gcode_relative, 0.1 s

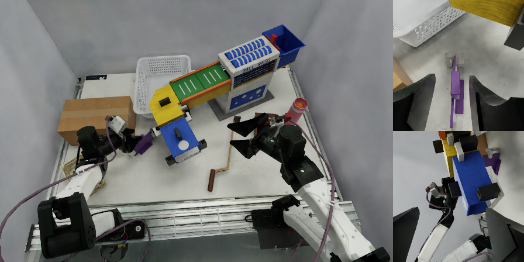R 234 -134 261, 75 60 -26, -20 -17 -96, 82. L 334 228 136, 69 -67 -25, -70 -71 -1, 42. Camera -141 10 932, 51 -3 -86, -7 -100 -1

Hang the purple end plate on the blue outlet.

T1 G91 G1 X0.0 Y0.1 Z-0.7 A0.0 B0.0 C0.0 S83.6
T2 G91 G1 X-0.4 Y0.1 Z-0.8 A0.0 B0.0 C0.0 S42.8
